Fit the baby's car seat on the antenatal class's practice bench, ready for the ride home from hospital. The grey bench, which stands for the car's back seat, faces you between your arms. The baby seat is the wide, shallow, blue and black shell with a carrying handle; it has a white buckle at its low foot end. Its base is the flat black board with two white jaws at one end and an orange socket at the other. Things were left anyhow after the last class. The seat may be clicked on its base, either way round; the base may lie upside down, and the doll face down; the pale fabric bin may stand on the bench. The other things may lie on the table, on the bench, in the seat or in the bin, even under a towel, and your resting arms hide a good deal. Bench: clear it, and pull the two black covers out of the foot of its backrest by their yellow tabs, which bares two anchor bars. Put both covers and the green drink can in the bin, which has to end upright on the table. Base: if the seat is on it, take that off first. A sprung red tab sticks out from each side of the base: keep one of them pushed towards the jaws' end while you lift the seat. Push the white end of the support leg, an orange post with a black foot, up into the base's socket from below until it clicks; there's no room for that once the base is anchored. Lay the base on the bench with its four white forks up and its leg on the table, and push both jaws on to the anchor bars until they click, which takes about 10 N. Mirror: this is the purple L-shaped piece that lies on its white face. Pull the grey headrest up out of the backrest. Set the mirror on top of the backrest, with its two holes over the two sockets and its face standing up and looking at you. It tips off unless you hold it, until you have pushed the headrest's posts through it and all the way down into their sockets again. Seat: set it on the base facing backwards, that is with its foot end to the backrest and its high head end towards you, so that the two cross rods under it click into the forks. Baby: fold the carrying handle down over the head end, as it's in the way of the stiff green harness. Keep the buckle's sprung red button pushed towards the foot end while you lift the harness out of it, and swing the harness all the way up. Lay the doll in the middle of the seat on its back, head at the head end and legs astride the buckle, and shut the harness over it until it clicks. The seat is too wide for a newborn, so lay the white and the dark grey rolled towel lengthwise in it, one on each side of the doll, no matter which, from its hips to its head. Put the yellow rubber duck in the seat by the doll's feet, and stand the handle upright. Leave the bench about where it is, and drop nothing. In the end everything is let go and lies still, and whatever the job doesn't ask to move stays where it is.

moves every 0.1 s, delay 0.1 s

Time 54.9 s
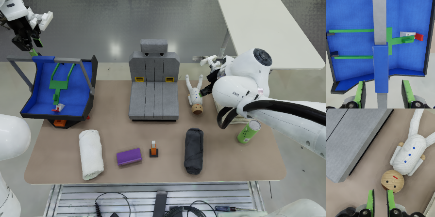C557 R545677388467590530581510558018e601593258 L373636407500600501496501400050e390608297

R469502495502493502500
R474501496501494502500
R480501498500496502500
R488500500
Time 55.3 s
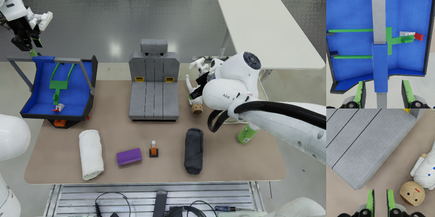C557 R533678385462588528575511566018e599593260 L373636406500600500496500400050e390608297

R490500499501498501500
R490501498
R488501498501498501500
R490501499500498501500
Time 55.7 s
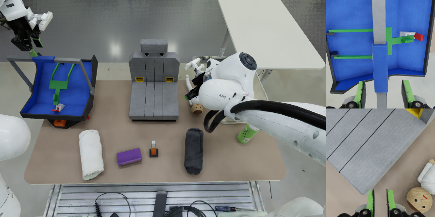C557 R528678385460587528573512568018e598593261 L373636406500600501496501400050e390608297

R493500500
R493500499500498501500
R492501498
R492501499
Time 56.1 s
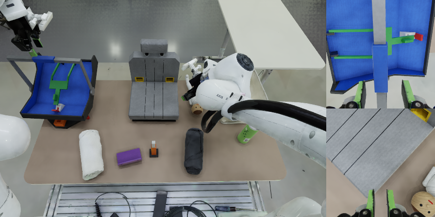C557 R525678384458587527571513570018e597593261 L373636406500600501496501400050e390608297

R495500500
R497499500
R499499500
hold
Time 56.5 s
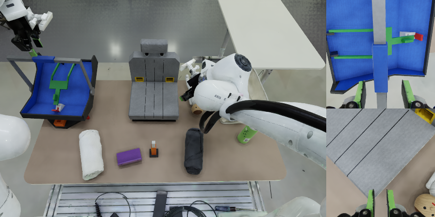C557 R524679384458587527570513570018e596593262 L373636406500600501496501400050e390608297

R486501498501497502500
R471503496501494503500
R462504495501493504500
R464505497501493503500
R467503497502493504495
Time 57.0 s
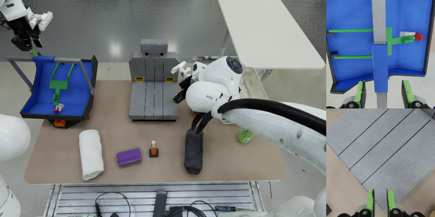C557 R513680381453585524564514575018e594594264 L373636406500600501496501400050e390608297

R466504497502494504495
R465505498501494504483
R465506498501494503487
R465505498501494504490
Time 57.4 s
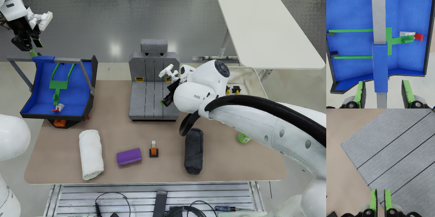C557 R499682379446582521556516581006e589595268 L373636406500600501496501400050e390608297

R466506497501494504500
R466506498501494504500
R466506499501495504500
R465507499501495504500
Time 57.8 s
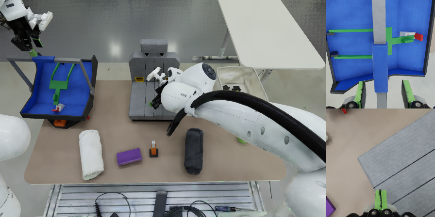C557 R485684377441579517548518586000e583598273 L373636406500600501496501400050e390608297

R465508499501495504500
R466508500501495504500
R466508500502495505500
R466508499501495505500
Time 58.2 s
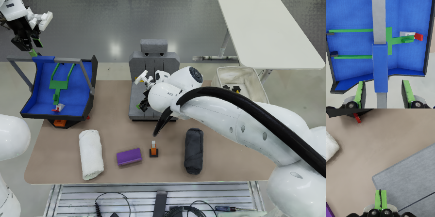C557 R471688376435575513540519589000e576601278 L373636406500600501496501400050e390608297

R466509499501495505500
R466510501501495504500
R466510501501495504500
R466511501501495504500
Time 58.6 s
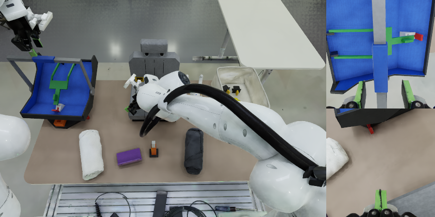C557 R457692375430571509532520592000e569606284 L373636406500600501496501400050e390608297

R466510501501496505500
R468511502501496505500
R468512502501496505500
R467513503500496505500
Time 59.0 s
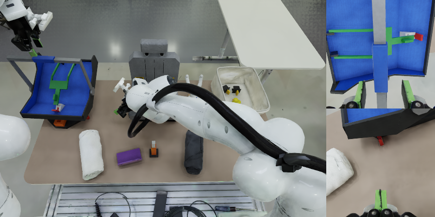C557 R443697374426567505525521594000e562613290 L373636406500600501496501400050e390608297

R467513503500496505500
R467514503501496505500
R469514503501496505500
R481508503500498503500
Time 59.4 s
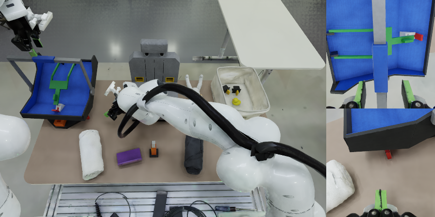C557 R430704374421562501518522596000e556622296 L373636406500600501496501400050e390608297

R484507503500498503500
R484506502500498503500
R480510502500498503500
R488508503
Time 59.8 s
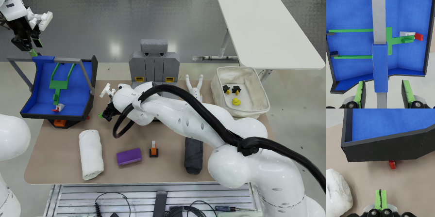C557 R423708374419559498515523596000e552629300 L373636406500600501496501400050e390608297

R491503502501499502500
R491501501
R490506501500499502500
R491506502
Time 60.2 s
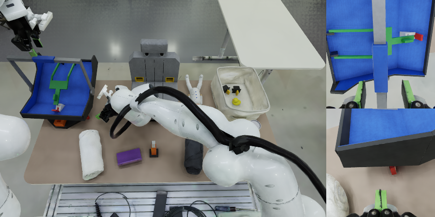C557 R419710375418557498513523597000e550633301 L373636406500600501496501400050e390608297

R493503502
R494501502500499501500
R493503501
R493504501500499501500
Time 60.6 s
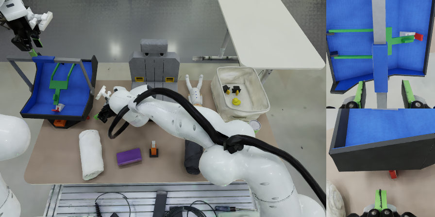C557 R417712375417556497512523597000e548637302 L373636406500600501496501400050e390608297

R495502501
hold
hold
hold
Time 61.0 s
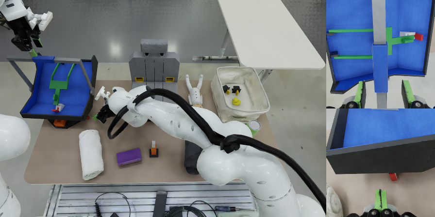C557 R415713375417555496511523597000e547640303 L373636406500600501496501400050e390608296

hold
R490506500 L501513499
R481513500500498501500 L503526498
R483512500 L503522498
R486509501 L501517499
R489503502 L500515500
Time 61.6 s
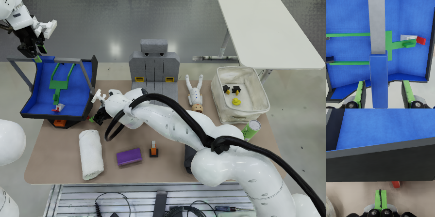C557 R410717375416555495509523597000e544646304 L374644406500600501495501400050e390605292

R486507499 L500521500
R488511500 L501517500
R490506501 L500510499
R494501501 L500506499
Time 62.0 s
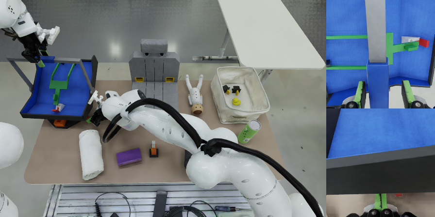C557 R405720375416554495509523597000e541652303 L374650406500600500496500400050e391603290

R497501500 L500504501500500501460
L501500500500500501460
L501498500500500501460
L500499500500500500462
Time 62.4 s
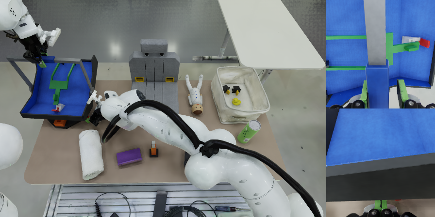C557 R404720375416554495509523597000e540653303 L374652406500600501495501400033e391603289

L500500499499500500472
L500500499499500500475
L500500499499500500475
L500500499500500500475
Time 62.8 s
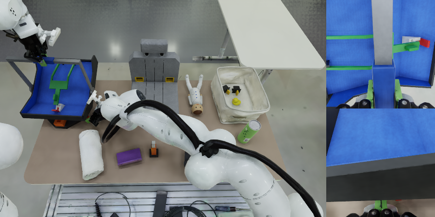C557 R404720375416555495509523597000e540654303 L374651406500600501495501400025e391603289

hold
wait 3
R500500503
R501500506
R501500507
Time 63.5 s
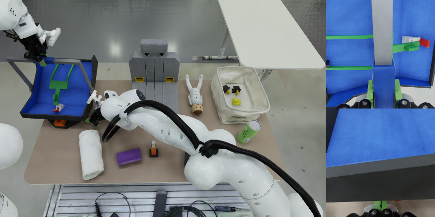C557 R404720376416555495509523597000e540654303 L374651406500600501495501400025e391603289

R501500507
R500500508
R500500509
R500500506
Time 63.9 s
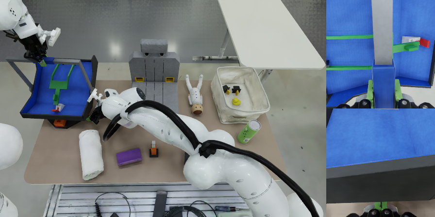C557 R404720378417555494509524597000e540656304 L374651406500600501496501400025e391603289

R501499505
R501499504
R501499504
R501499504
R501499504
R501499504
R501499504
R501499504
R501499504
R501499504
R501499504
R501499504
R501499504 L501493500
R501499504 L501486500
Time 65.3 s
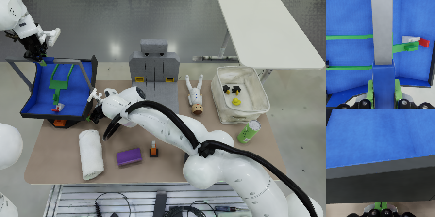C557 R404721378417555494508524597000e540658304 L374651406500600501495501400025e391603289

R501499504 L500479501
R501499503 L498474503
L497482504
L497492506
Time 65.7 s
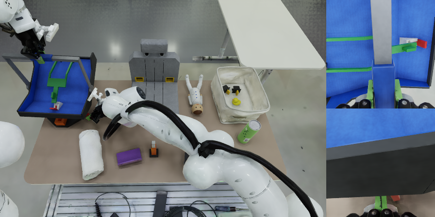C557 R404720379416555495509523597000e540658304 L375646404500600499495499400025e391604291

L497497506
L497495506
L497493505
L497494505
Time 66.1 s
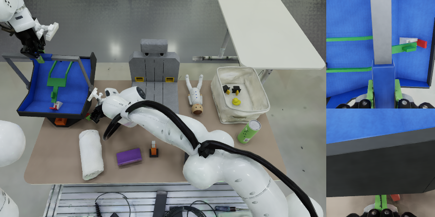C557 R404720379416555495509523597000e540658304 L375645405500600499495499400025e391604291

L498496503
L499498502
hold
hold
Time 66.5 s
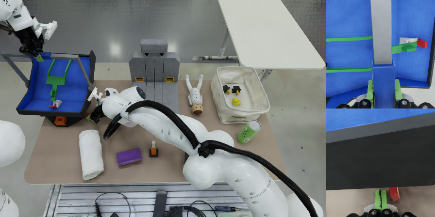C557 R404720379416555495509523597000e540658304 L374644406500600500495500400025e391604291

hold
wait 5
R508495495 L500489494
R516489490 L500477488
R526483490 L500476478
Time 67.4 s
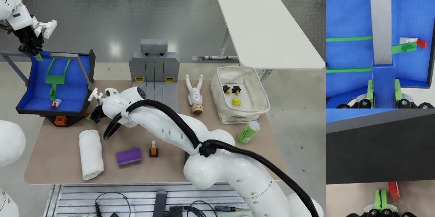C557 R406719378416554495510523597000e541654304 L374642405500600501495501400025e391604291

R530482492 L500484474
R531482495500500498500 L499494472
R529480494 L499494471499500500490
R519483494 L499494478
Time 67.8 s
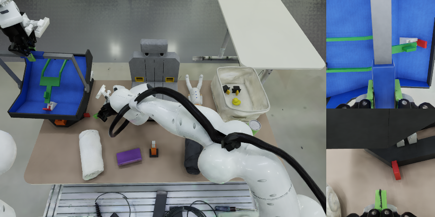C557 R417711377417555496510523597000e549638304 L374635395500600500495500400025e391600283

R519484495500499497514 L499495478
R522484496500498494505 L499497477
R521481496500498494500 L500496477
R524482494500499495500 L499495472
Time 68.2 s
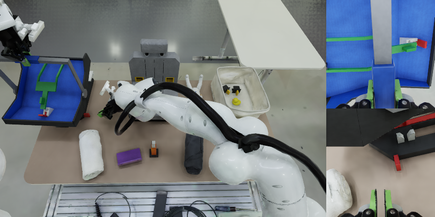C557 R425702375419559495510521597008e555627301 L374632385500600500496500400025e391596273

R528490495500499495506 L499498469
R533488494500499494506 L499499464499501500490
R534484494500498494507 L499498462
R533488493500499494500 L499500464
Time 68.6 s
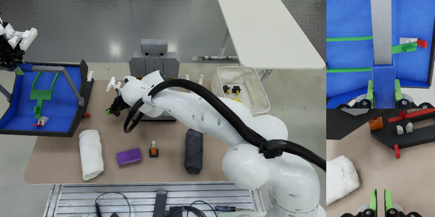C557 R437696374423564495509519598011e561618296 L374630372501600499495499400025e392593260

R533492494500499494500 L500503465
R534491494500499494506 L500504464
R535490493500499494506 L499504465
R534492494500499494500 L499506465
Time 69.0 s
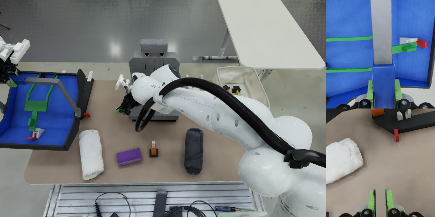C557 R450691372428570494509518598017e568610290 L374631358501600499495499400025e392592246

R534494494500498494500 L499508465500501500490
R535494494500498494500 L499510465
R535493494500499494500 L499511466
R535493493500499494508 L499512467
